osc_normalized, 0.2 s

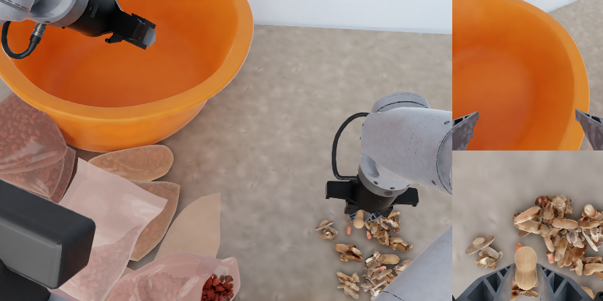R 456 -214 53, 1 1 -100, 32 -95 0, 17. L 459 196 319, 58 -8 -81, -14 -99 0, 83. Camera 1 -166 856, 51 23 -83, 41 -91 0

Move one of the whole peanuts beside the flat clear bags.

[0.036, 0.143, 0.002, 0.013, -0.033, 0.210, 0.72, 0.000, 0.000, 0.000, 0.000, 0.000, 0.000, -1.00]
